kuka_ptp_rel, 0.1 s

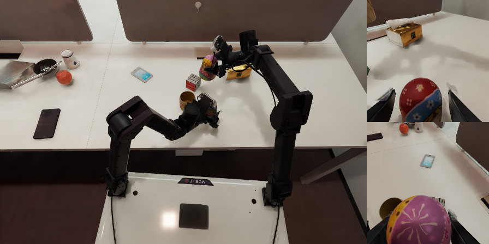R joints 16 122 117 -41 -46 -38, 495 -36 221, 26 82 -52, 95 -31 0, 64. L joints -48 110 47 48 -8 0, 355 -63 90, 72 -63 -29, -66 -75 0, 72. Camera -187 45 866, 51 2 -86, 6 -100 1

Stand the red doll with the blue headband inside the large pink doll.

R: GRIP(51.7)
L: PTP_REL {A1 -0.01, A2 0.03, A3 0.07, A4 -0.08, A5 -0.04, A6 -0.04}
L: GRIP(67.2)
